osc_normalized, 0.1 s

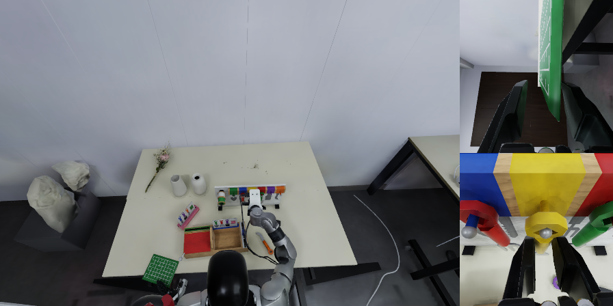R 432 -119 147, 83 0 -57, -1 -100 -1, 14. L 111 327 1, 69 72 -2, -1 -2 -100, 35. Camera -54 -19 1076, 65 0 -76, -4 -100 -3

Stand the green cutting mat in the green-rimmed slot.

[0.000, 0.000, 0.000, 0.000, 0.000, 0.000, 1.00, 0.018, -0.004, -0.001, 0.000, 0.000, 0.000, 0.16]
